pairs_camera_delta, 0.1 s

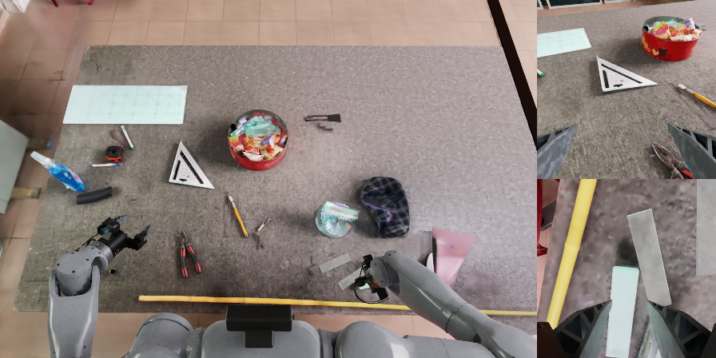R 337 342 1146, 1 38 92, -28 -89 37, 31. L -415 139 1081, 31 -45 84, 93 33 -17, 83. Camera 1253, -1 -38 -92

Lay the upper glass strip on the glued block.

R: position x=-41 y=+0 z=+22 rotation rx=-0.1 ry=-5.3 rz=-12.9 grip=+13
